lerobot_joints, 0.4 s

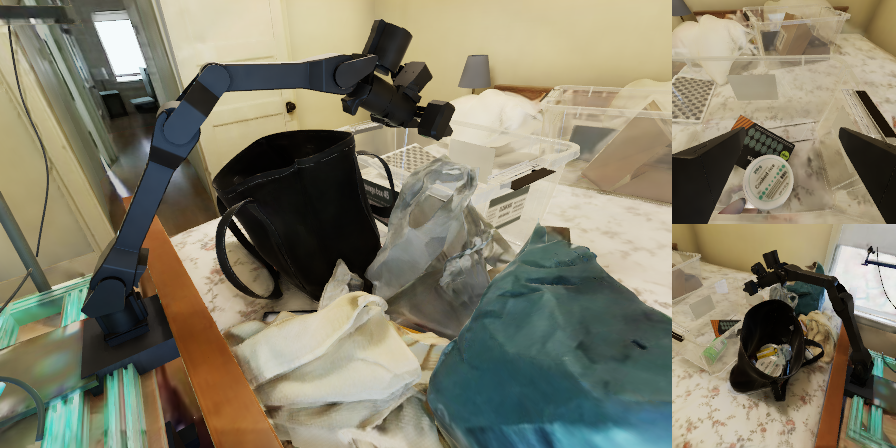R joints -10 126 122 -26 -6 -4, 625 -91 330, 87 -5 -50, -5 -100 2, 86. Camera 112 -554 509, 44 74 -51, 84 -54 -6
{"j1.pos": -9.8, "j2.pos": 125.9, "j3.pos": 122.2, "j4.pos": -26.1, "j5.pos": -5.7, "j6.pos": -4.4, "grip.pos": 100}

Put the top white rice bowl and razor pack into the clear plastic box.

{"j1.pos": -10.0, "j2.pos": 123.8, "j3.pos": 120.4, "j4.pos": -25.4, "j5.pos": -5.9, "j6.pos": -5.6, "grip.pos": 100}
